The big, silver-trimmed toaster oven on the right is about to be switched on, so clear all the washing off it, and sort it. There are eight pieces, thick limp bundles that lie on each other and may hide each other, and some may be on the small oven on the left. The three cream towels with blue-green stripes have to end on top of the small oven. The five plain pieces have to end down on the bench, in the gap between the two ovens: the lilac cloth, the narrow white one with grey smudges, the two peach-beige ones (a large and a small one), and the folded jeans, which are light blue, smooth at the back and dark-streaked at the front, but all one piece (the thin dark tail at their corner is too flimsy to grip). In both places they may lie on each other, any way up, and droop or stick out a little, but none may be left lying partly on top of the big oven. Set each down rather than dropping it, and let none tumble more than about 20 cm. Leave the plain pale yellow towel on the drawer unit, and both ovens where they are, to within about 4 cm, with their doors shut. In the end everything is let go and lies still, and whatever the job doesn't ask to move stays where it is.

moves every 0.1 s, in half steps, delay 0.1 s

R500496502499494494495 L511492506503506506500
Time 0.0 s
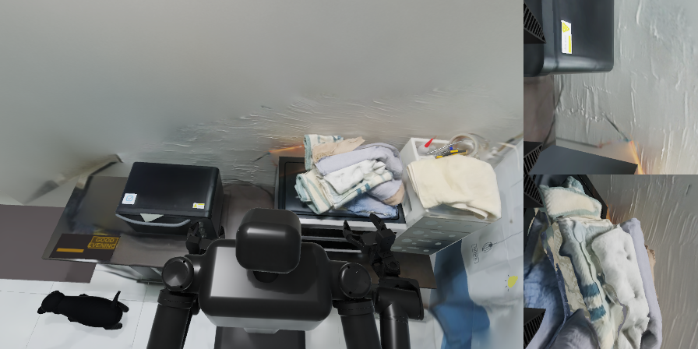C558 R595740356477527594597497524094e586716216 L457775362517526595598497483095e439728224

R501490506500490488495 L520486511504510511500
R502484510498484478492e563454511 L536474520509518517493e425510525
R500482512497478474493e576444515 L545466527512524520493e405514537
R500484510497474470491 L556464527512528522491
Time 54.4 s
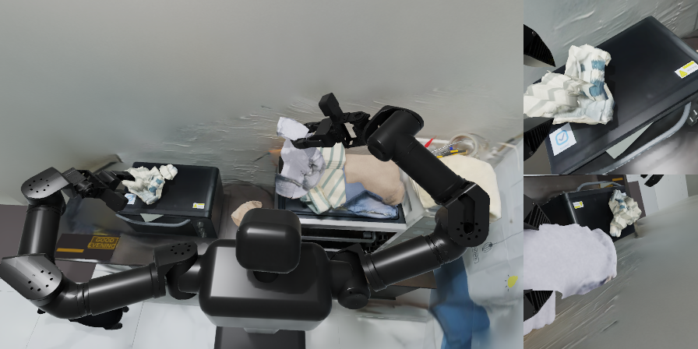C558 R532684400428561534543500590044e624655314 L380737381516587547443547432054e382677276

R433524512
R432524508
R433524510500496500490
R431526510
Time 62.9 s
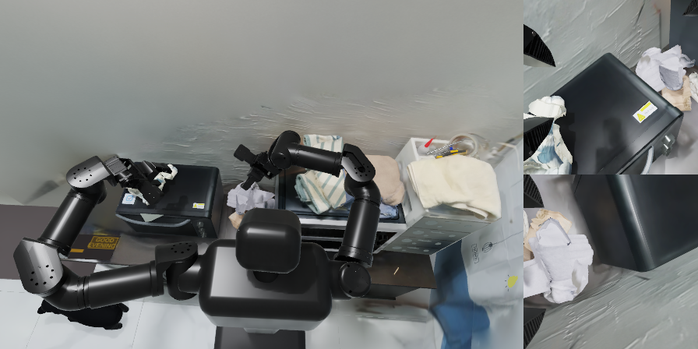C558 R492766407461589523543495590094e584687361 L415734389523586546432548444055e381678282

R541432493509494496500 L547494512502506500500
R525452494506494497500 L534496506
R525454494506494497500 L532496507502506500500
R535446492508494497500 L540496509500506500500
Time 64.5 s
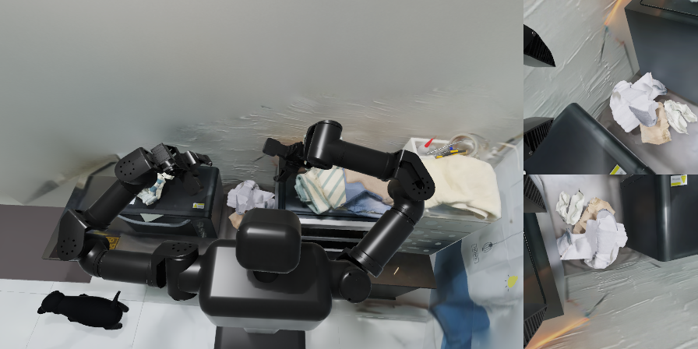C558 R524731399467589532525476594087e610668343 L454730398531585543423549459055e381705313

R560464483511492496500e550478440 L572488518504510499500
R566472482509492494500 L572490518502510500500e543546574
R564474481509492494500 L572490518502510500500e547536569
R564480481509492494496 L570490518502510498500
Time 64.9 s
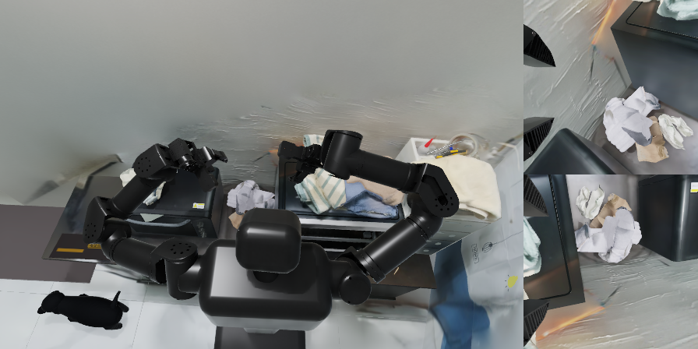C558 R537725395469588535518469593082e620666332 L468729402534584542420549466055e389715328

R566484480507492495500 L570490518502510500500
R566488480507492495494 L570492518502510500500
R566490480509494496500 L572492516502510500500
R565496478508494497500 L568492516502508500500e539486546
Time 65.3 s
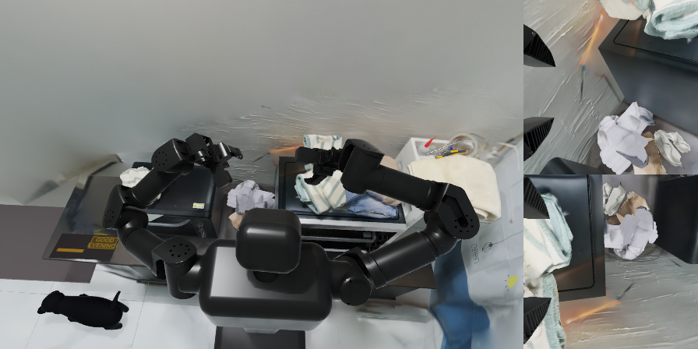C558 R551722392471588538512463592078e630670319 L483727405537583541418550473055e399719340

R565498478507492495500 L570492516502510500500e536480544
R565500478507492495500 L568492518502510502500
R565500476508492497500 L570492518502510502500
R565500478506494497494 L568492518502510502500
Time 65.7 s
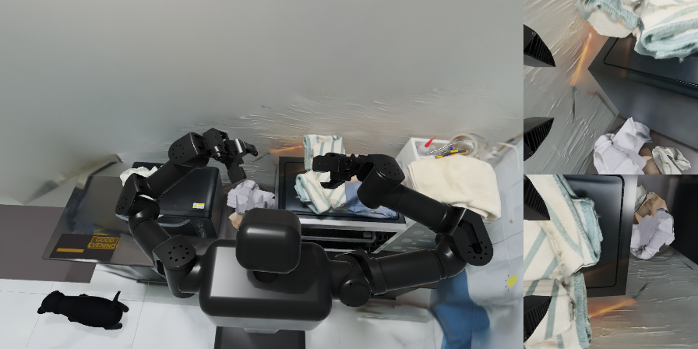C558 R566722388473587542505458591076e638680306 L497726409540583539416551479055e407717349

R565500478506494497494 L568492518502510502500e545476537
R563500479508492497494 L568492516502508500500e543472535
R566502480508492497500 L568492516502508502500
R566502480508494497500 L570494518502510502500
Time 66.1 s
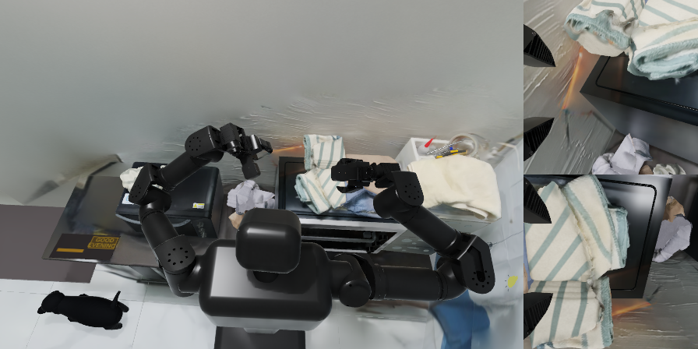C558 R581721383474586545497453588070e642696290 L513724413543582538415551486055e419713357

R568504480506496497500 L570492518502510500500
R568502482508494497500 L568492518500508500500
R568502484508494497500 L568492518502508502500
R570504482508494497494 L568492518502510502500
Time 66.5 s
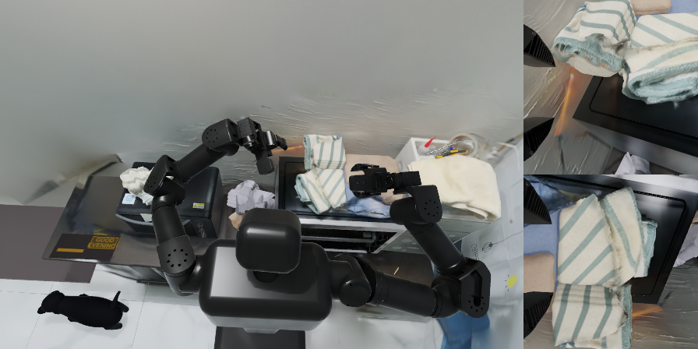C558 R593723380474585547492450586070e642707280 L526723416545582536414551492055e429711362

R570502482507494495494 L568492518502510502500
R570504484507496495493 L566492519502508502500
R570504484508496497500 L568492518502508502500e557462514
R570504482508494497500 L564494517502508500500e555460511
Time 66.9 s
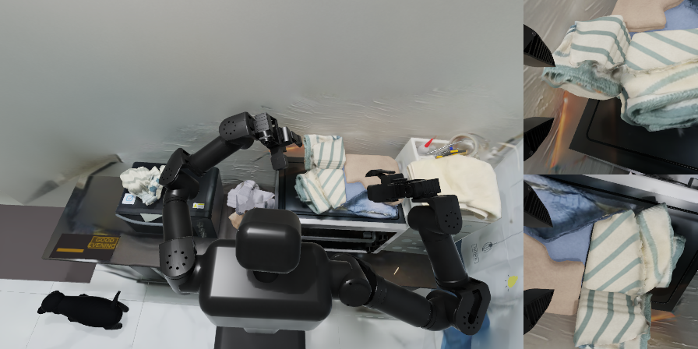C558 R607724376475583549485446583063e639714272 L540722419547581533414551499055e442706366

R572504481508494497500 L558494516502508502500
R572506481508496497500 L532496511
R572508483507496495500 L509498505
R570508482507494495500e494496479
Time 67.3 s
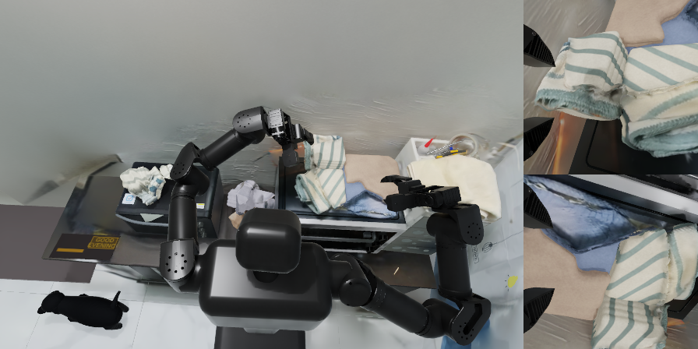C558 R621725372475582552479443579062e637718267 L549721421549581532414550503055e450701367

R570508482508494497500e497490480 Le492482499
R545506488 Le492478499
R537504489504500499500 L498498502
R539504489506496497500
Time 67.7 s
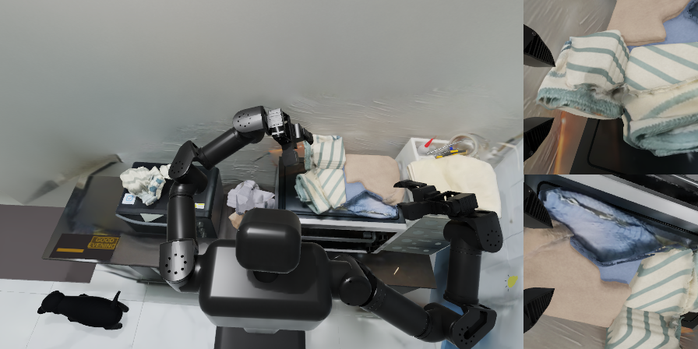C558 R633727369475580554474441576062e636717264 L549721422548581532413550503055e449699367

R543504488506498497500
R529502493e501488494
R521500494502498500500e503484493
R519500495502498498500 Le492480499
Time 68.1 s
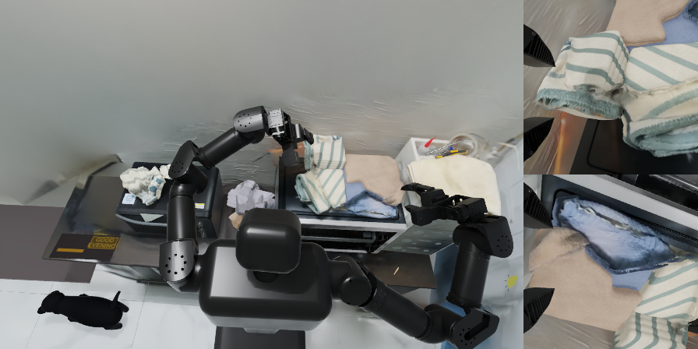C558 R639728367476580556472439575062e636717263 L549721421548581532413550504055e449698367

R520500497 Le492480499
R516500497504498499500 L496498503
R512500498
R510500498
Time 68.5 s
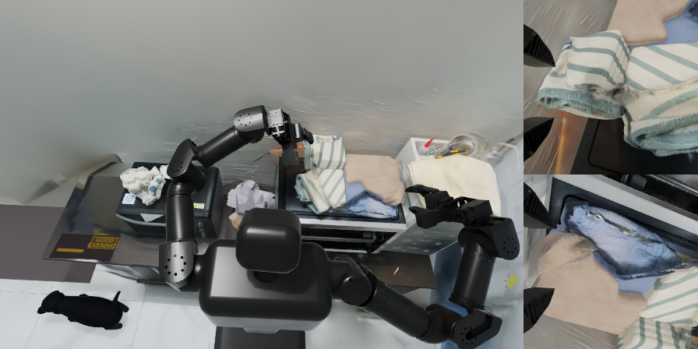C558 R643729366476579556471439574062e637716263 L549720422548581533413550503055e448696367

R510498498502498498500
R510498498e501488496
R508498499e501488496 Le494484499
R504498499 Le494484499
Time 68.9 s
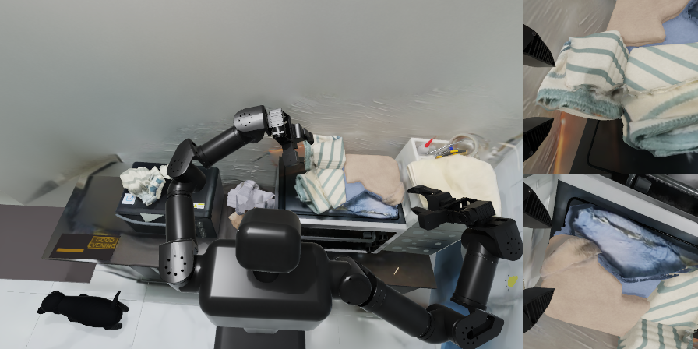C558 R645730366476579556470439573062e637715263 L550721421549581532414550503055e448696367

R500496500
R498496500
R498496500
R500496500
hold
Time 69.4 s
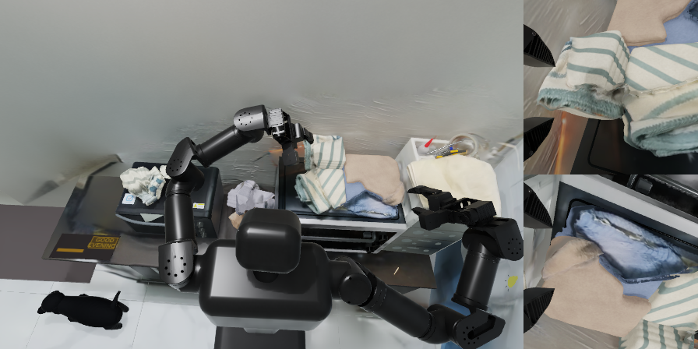C558 R645729366476579556470439573062e637714263 L549720422548581532413550503055e448694367

hold
hold
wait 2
R497520505504500501504 L507520507500500498500
R494538509507500503500 L515540516499500494500
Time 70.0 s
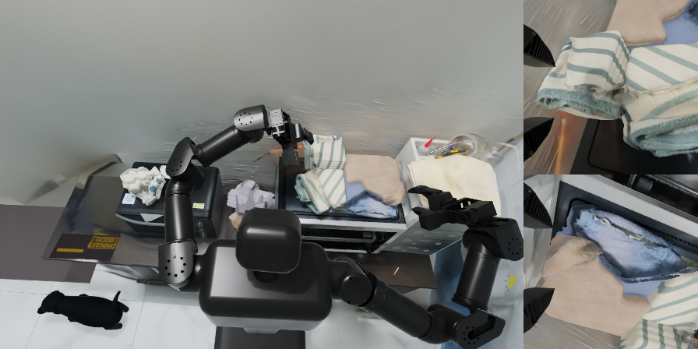C558 R645730366476579557469438572062e637715263 L550721422549581532414551504055e448695367

R490558510507500503500 L516562522499500494500
R488562512507500503500 L518570523499500494500
R486554513505500503500 L520564521497500496500
R488542514 L520556519497500496500
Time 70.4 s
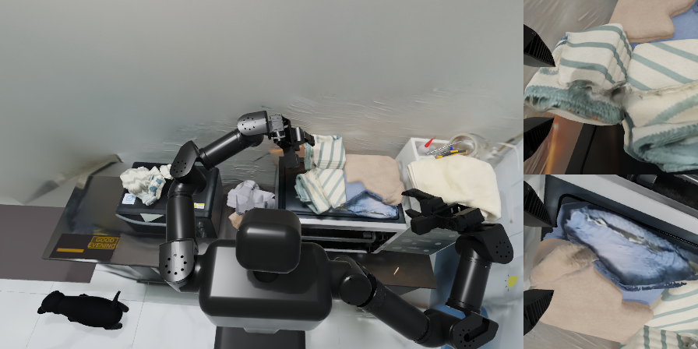C558 R644740369475575561471434569065e635718261 L554731426553578533416555504055e449699367

R489534516 L517542515
R491530516502500502500 L514538512
R491524516 L516532509
R490524514 L516530509
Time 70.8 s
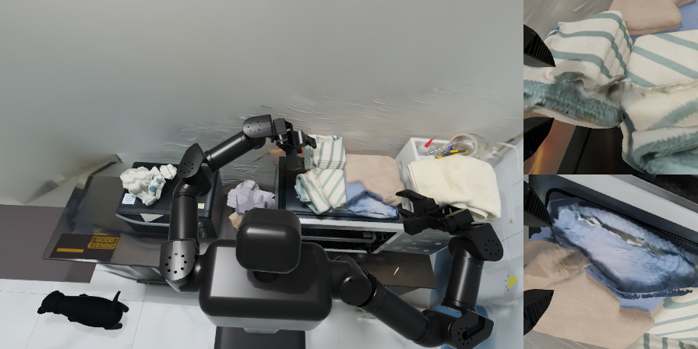C558 R642747372475574563471432568065e634720261 L557739429554578532417556503055e453702368

R494514509498500500460 L507520505500500500460
R496504503498498500460 L502508500500500500460e498490500
R498500500500498500460 L500502500500500500460e496486501
R501510496498500500460 L500504500500500502460
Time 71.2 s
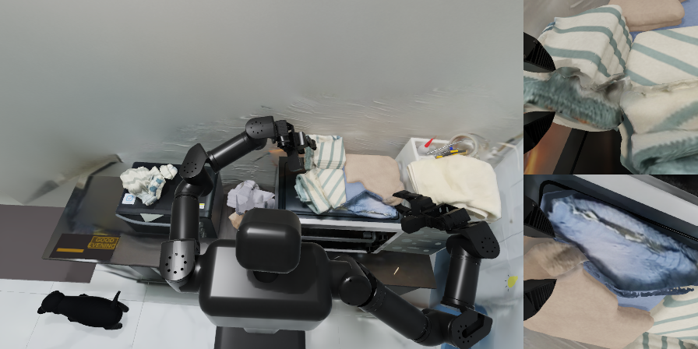C558 R641747374474573563471432567043e635720262 L559741430554578532418557503042e455702368

R502506498498500500460 L500502500500500500460
R502504498498500498460 L500500500500500500460
R502500498 L500496500
R502496498 L500492500
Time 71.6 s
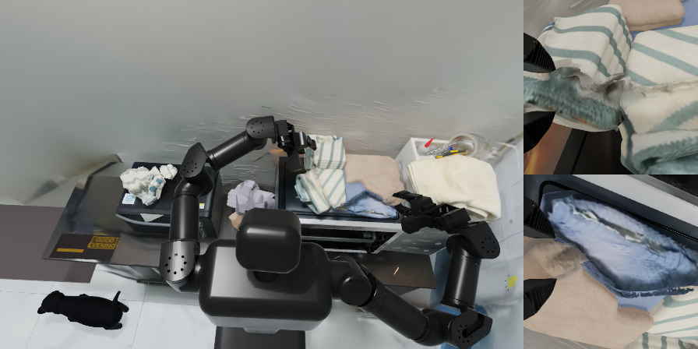C558 R641747374474573563471432567042e635720262 L559741430554578532417556503042e455701368

R502480498 L500476500
R500464498 L500462500
R497452505 L504448501
R495448507 L506446501502498498466
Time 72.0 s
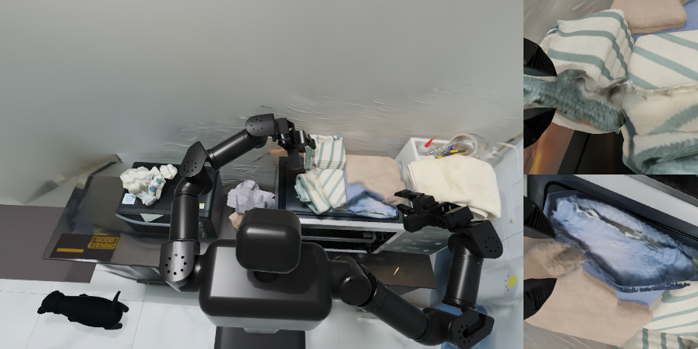C558 R641743373474574562471433568042e635719263 L558738430554578532417556503027e455699368

R489434518502500502490 L511436496501494494481
R482422525 L512428490501492492489e490468500
R500500500500500500490 L500500500500500500490
R500500500 L500500500500500500491
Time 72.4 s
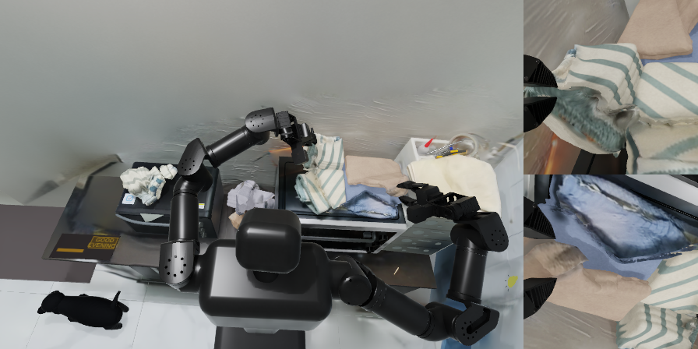C558 R639733376474574562471432568041e637716265 L560728429555576534419559500010e455695368

R500494500 L498498498498496500491
R493480507 L504482497
R498494502 L502492498
R500494502 L502494500
